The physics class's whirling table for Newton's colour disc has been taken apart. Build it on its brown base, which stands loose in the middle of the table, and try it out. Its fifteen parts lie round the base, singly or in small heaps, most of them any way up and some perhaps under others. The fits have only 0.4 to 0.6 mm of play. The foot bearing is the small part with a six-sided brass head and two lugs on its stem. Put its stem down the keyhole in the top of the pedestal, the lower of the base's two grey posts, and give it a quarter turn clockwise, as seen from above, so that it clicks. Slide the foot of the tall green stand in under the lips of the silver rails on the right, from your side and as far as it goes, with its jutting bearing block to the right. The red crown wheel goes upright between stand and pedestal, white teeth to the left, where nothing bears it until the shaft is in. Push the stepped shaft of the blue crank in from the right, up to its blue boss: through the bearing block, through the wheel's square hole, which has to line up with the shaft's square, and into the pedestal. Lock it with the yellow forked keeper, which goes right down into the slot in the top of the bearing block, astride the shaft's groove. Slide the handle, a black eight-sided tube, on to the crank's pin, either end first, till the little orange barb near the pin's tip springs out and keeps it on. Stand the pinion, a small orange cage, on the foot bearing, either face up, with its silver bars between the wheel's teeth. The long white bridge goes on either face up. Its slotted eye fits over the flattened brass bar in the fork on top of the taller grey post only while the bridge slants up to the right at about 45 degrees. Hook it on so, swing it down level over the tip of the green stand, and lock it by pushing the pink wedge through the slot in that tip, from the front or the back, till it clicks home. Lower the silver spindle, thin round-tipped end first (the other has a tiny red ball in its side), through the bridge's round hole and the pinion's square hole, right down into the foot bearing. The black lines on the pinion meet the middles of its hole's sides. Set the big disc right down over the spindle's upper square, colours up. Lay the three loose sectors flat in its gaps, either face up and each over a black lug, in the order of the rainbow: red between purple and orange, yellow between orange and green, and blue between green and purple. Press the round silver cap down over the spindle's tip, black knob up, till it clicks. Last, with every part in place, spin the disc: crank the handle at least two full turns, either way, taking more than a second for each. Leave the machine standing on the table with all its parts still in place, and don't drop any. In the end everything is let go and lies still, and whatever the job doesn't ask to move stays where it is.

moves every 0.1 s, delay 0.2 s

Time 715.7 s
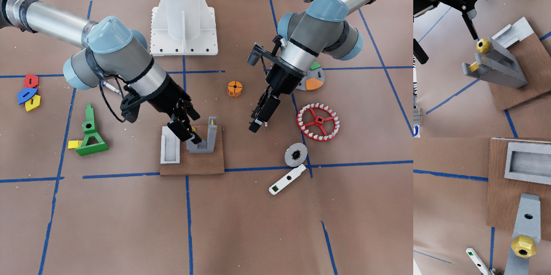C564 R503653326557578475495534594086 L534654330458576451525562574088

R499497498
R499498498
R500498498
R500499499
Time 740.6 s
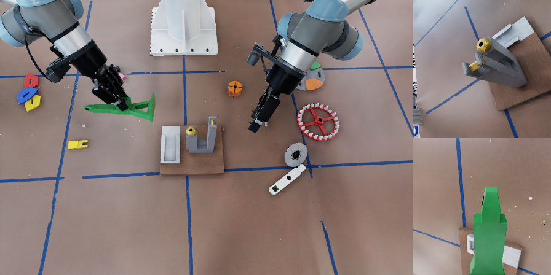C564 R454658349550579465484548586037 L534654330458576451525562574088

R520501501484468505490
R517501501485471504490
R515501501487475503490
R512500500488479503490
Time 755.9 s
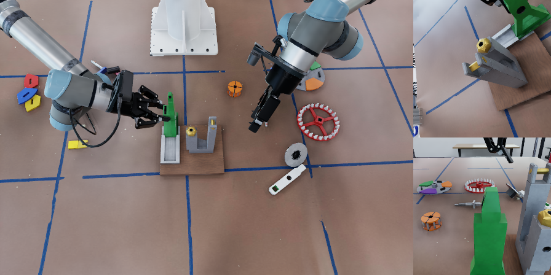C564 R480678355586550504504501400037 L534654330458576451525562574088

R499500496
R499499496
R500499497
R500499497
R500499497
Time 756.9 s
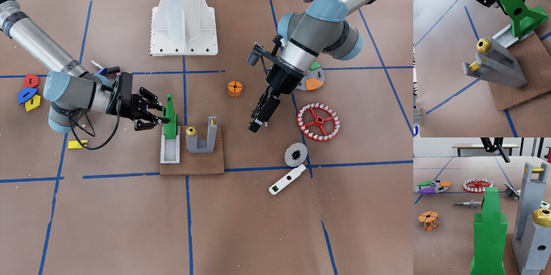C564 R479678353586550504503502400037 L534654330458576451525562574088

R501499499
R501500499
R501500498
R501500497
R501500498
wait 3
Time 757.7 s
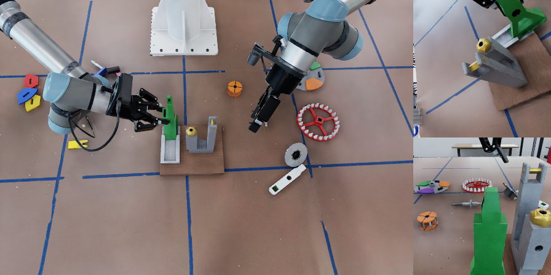C564 R479678352586550504503502400037 L534654330458576451525562574088

hold
R500500500500500500514
R500500500500500500510
R500500500500500500510
R500500500500500500510
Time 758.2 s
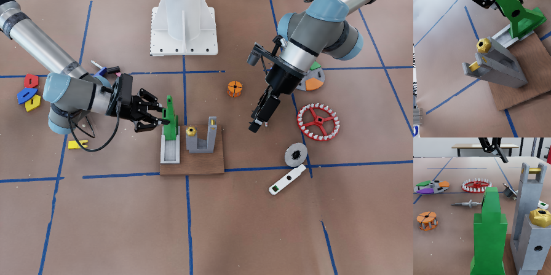C564 R480678352586550504503501400037 L534654330458576451525562574088

R500500500500500500510
hold
hold
hold
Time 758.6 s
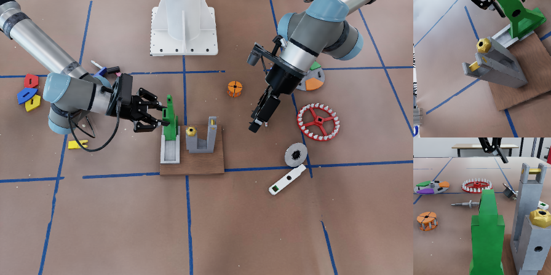C564 R480678352586550504503501400047 L534654330458576451525562574088

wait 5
R490483500
R480466499
R480446500500500500539
R484432500500500500539
R490444500500500500539
R495460501500500500539
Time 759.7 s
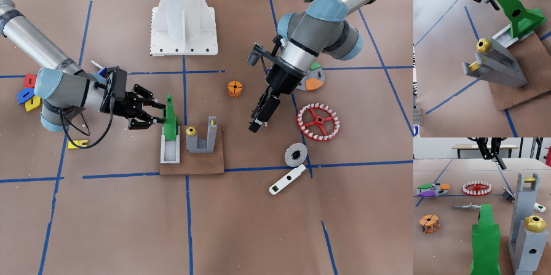C564 R475668352586550504503502400052 L534654330458576451525562574088

R497477501500500500530
R499488501500500500514
R500494500
R500497500
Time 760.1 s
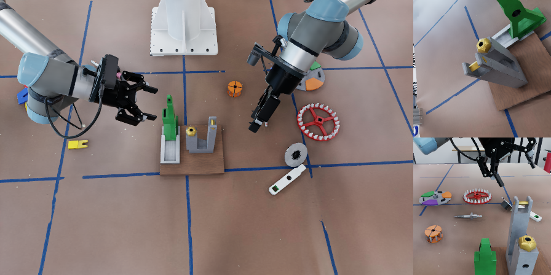C564 R475661352586550504503502400086 L534654330458576451525562574088

hold
hold
hold
hold
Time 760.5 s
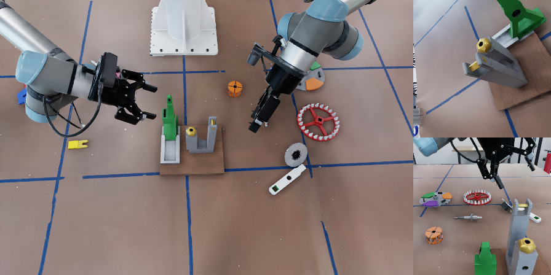C564 R475660352586550504503502400086 L534654330458576451525562574088

hold
R498500502502503501500
R492500505509510502500
R484499510517520505500
R475497516524530506500
R467493520528537507500
R464491520528538507500
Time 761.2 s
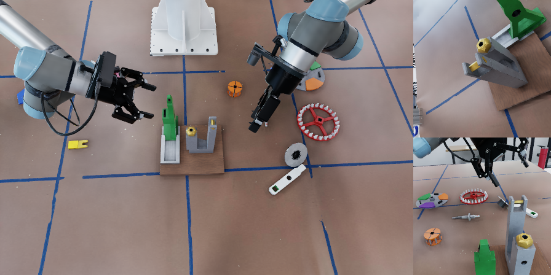C564 R472659353585552499493510401086 L534654330458576451525562574088

R469490518523532505500
R478493513516522504500
R486495508510513502500
R493497505505507501500
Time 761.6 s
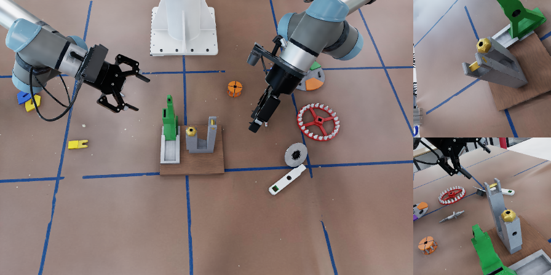C564 R464657357580559487463530412086 L534654330458576451525562574088

R497499503503503500500
R499500502
hold
hold
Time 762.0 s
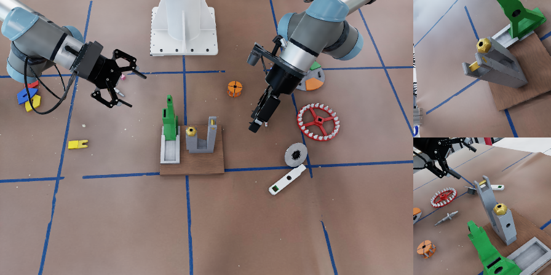C564 R462657358579560485458533415086 L534654330458576451525562574088

hold
hold
hold
hold
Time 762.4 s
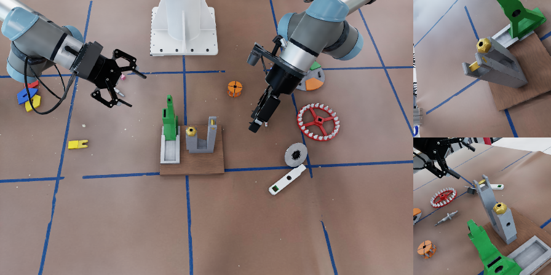C564 R463657358579560485458534416086 L534654330458576451525562574088

R505508500501503501500
R518528503506510502500
R535555509512520504500
R549581519517530505500
R556597531519536506500
R554597539517536506500
R543580537513530505500
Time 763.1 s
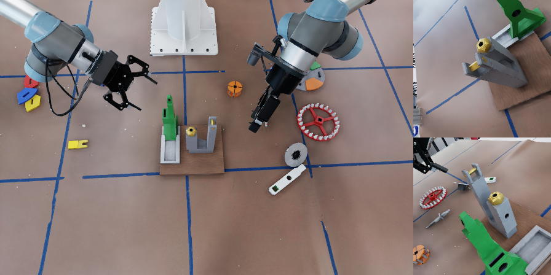C564 R471671361574564478443541428086 L534654330458576451525562574088

R528555529508520504500
R516533518505512502500
R508518510502506502500
R503509504501503501500
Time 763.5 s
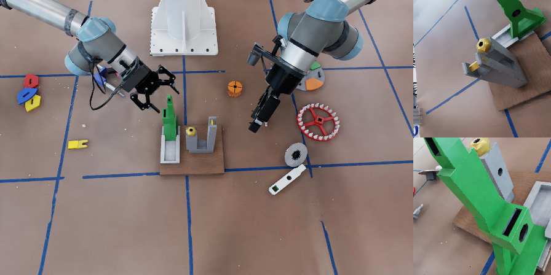C564 R481688369565570469427545448086 L534654330458576451525562574088

R501505501
R500503500
hold
hold
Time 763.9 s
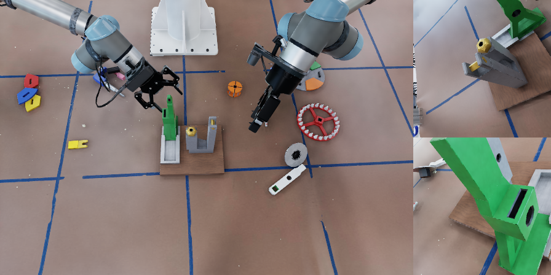C564 R482690371564570468426545450086 L534654330458576451525562574088

hold
hold
hold
R500499497500500500460
R500499493500500500460
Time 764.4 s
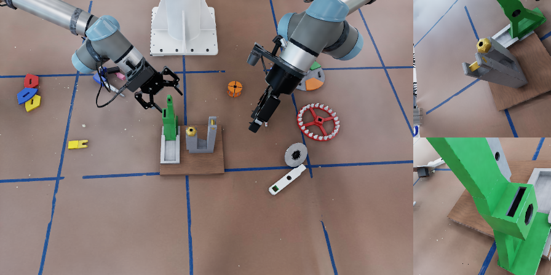C564 R482691371563570468425544450086 L534654330458576451525562574088

R500499490500500500460
R500499487
R500499486500500500460
R500499486500500500460
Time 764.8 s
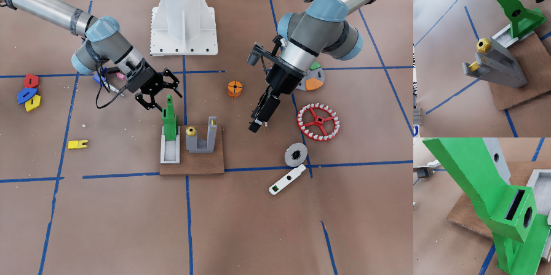C564 R482691369563571468425544450061 L534654330458576451525562574088

R500499485500500500460
R500499485500500500460
R501499485500500500460
R501499485500500499471
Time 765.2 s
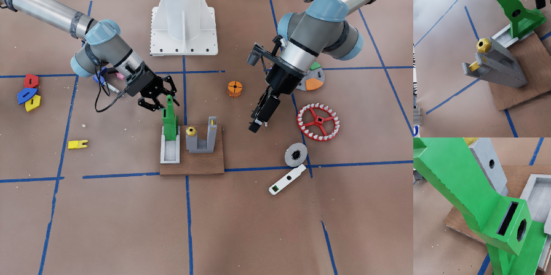C564 R482691366563571468425544451028 L534654330458576451525562574088

R501499485500500499486
R501499485500500499493
R500499485
R500499485
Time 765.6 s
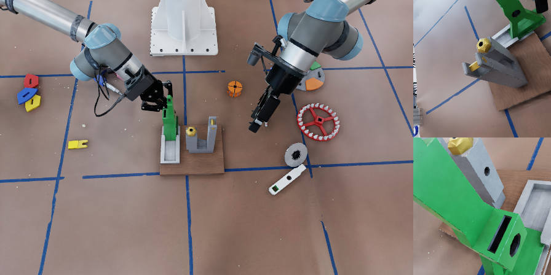C564 R482691362563571468425545451000 L534654330458576451525562574088

R500499485
R500499485
R500499485
R500499485
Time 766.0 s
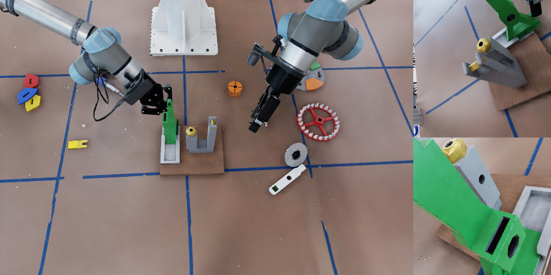C564 R482691359563570468425545451000 L534654330458576451525562574088

R500499485
R501499485
R501499485
R501499485
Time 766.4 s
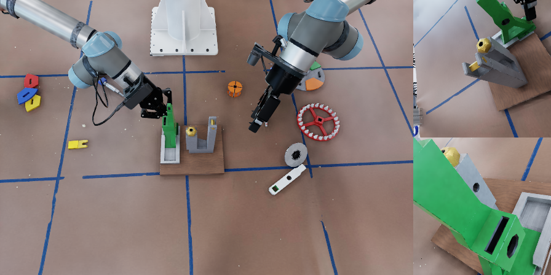C564 R482691356563570468425545451000 L534654330458576451525562574088

R500499485
R500499485
R500499485
R500499485
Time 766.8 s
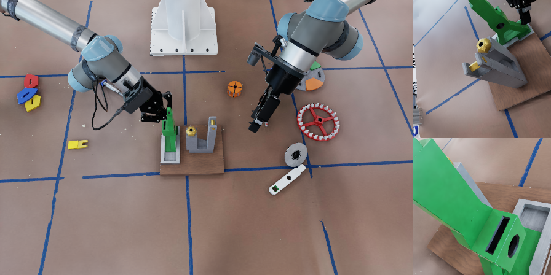C564 R482691352563570468425545451000 L534654330458576451525562574088

R500498485
R500498485
R500498485
R501499485
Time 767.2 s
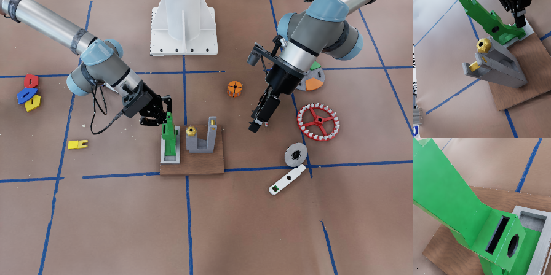C564 R482691349563570468425545451000 L534654330458576451525562574088

R501499487
R501499490
R500499492
R500499494
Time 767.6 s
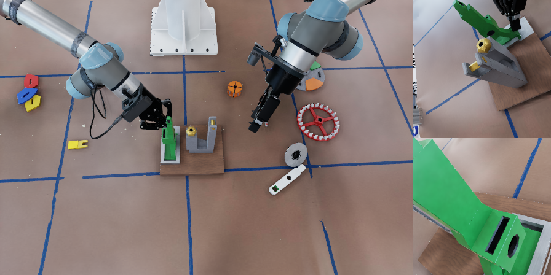C564 R483691346563570468425545451000 L534654330458576451525562574088

R500499494
R500499495
R500499500
R500499505
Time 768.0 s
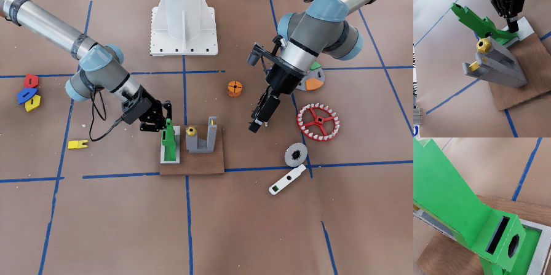C564 R483691345563570468425545451000 L534654330458576451525562574088

R500499509
R500499512
R500499513
R498496511500500500530
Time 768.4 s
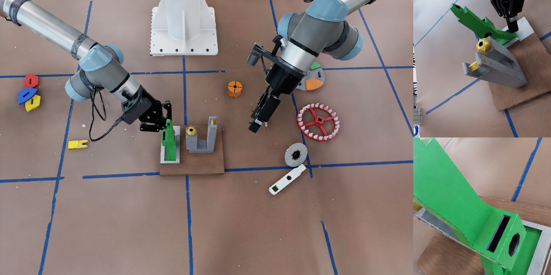C564 R483691346563570468425545451000 L534654330458576451525562574088

R497492510500500500530
R495489509500500500530
R495487508500500500530
R494486508500500500520
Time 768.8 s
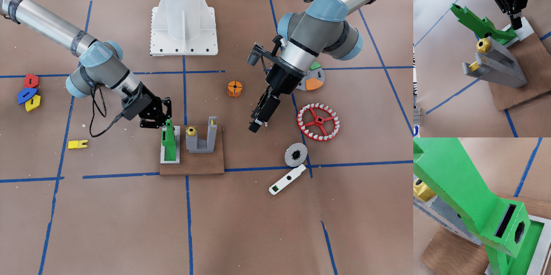C564 R482690348563570468425545451010 L534654330458576451525562574088

R494486508
R495487507
R496490505
R497493504
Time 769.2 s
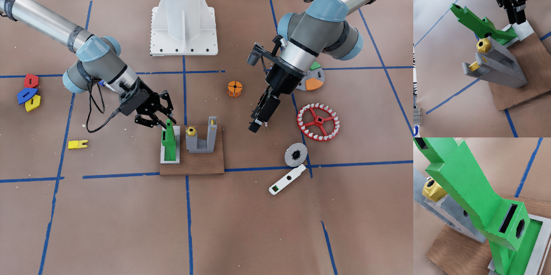C564 R481687350563570468425545451030 L534654330458576451525562574088

R499496502
R499497502
R500498501
hold
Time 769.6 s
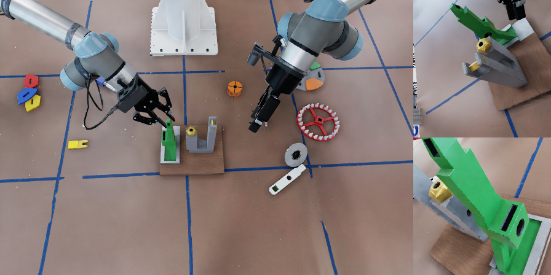C564 R480685350563571468425545451030 L534654330458576451525562574088

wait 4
L501501500500499501500
L504504501501497501500
L509509503502494503500
L515516506503491504500
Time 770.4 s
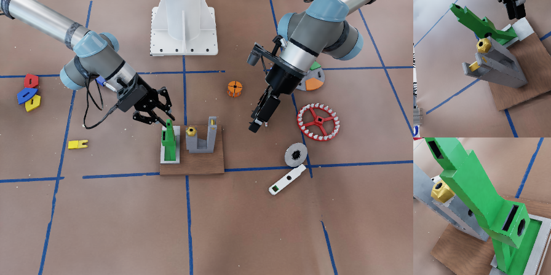C564 R480685351563570468425545451030 L535654330458576451525562574088

L522522510505487505500
L528528513506483506500
L535533517507479508500
L541537520508476509500
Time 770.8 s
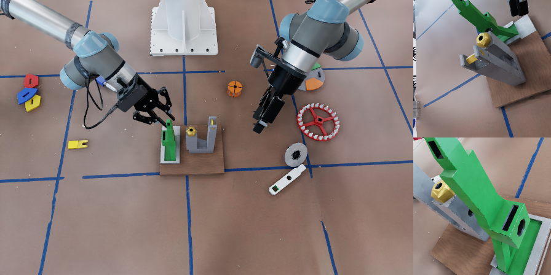C564 R480685351563570468425545451030 L540659332460576449514560579088

L547539523509473511500
L552540526509471512500
L557541529509468514500
L562541532509466515500
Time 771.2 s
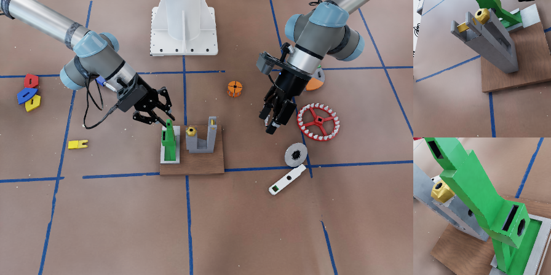C564 R480685351563570468425545451030 L549667336464577447495555583088

L566540534508465516500
L570537536508464516500
L572534537507463517500
L574531538507463518500
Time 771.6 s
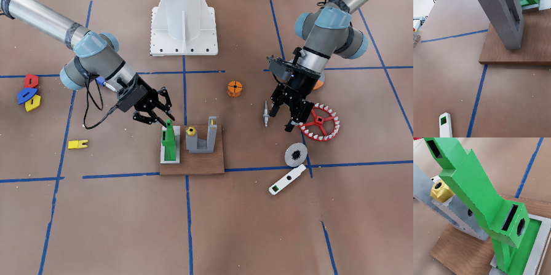C564 R480685351563570468425545451030 L564677344471577443464547581088

L575526538506463518500
L576522538505463519500
L576517537503464519500
L574513536502465519500
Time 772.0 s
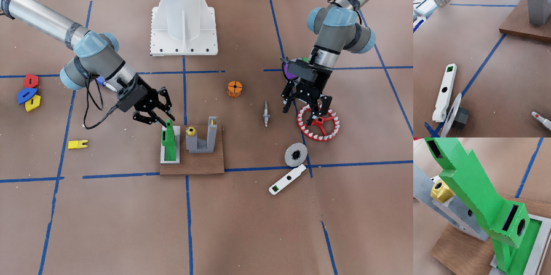C564 R480685351563570468425545451030 L582684353478576439435535567088

L572508535501467518500
L569505533501468518500
L565501530500471517500
L561498527500473517500
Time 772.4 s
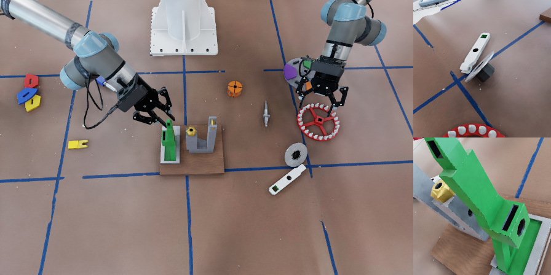C564 R480685351563570468425545451030 L600687362485574435414522545088

L556496524499475516500
L550494522499478514500
L544493519499481512500
L537493516499484510500
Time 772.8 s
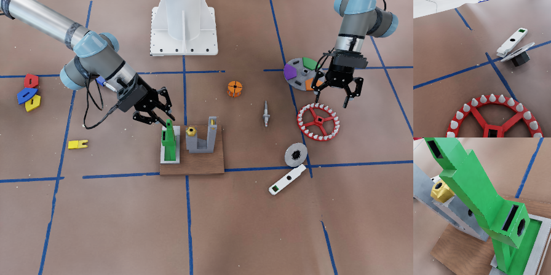C564 R480685351563570468425545451030 L614687368490572432403509524088

L528494512499488508500
L520495508499491506500
L512497505499495504500
L507498503499497503500
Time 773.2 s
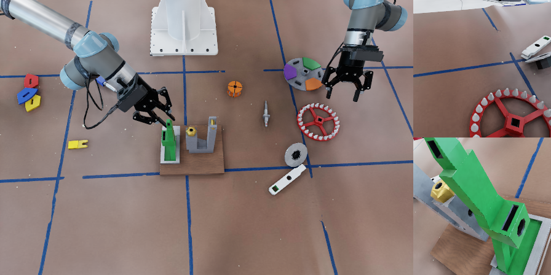C564 R480685351563570468425545451030 L623686372493571430401502512088

L504499502
L502500501
L502500501
hold
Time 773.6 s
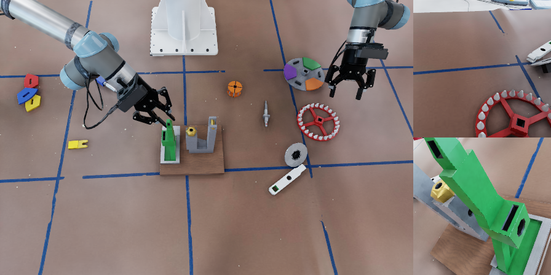C564 R480685351563570468425545451030 L624685372493570429400499509088

hold
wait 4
L499505496500500499460
L499509492500500499460
L498513488500500500460
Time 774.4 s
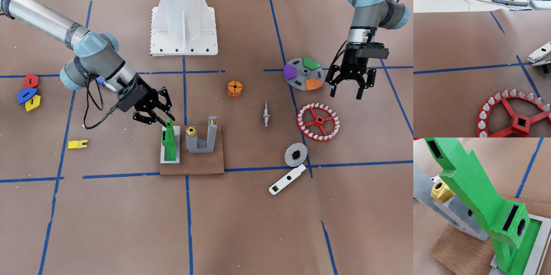C564 R480685351563570468425545451030 L625685373493570429400499509088

L497515484
L497513486500500500460
L497513486500500500469
L497513486500500500482
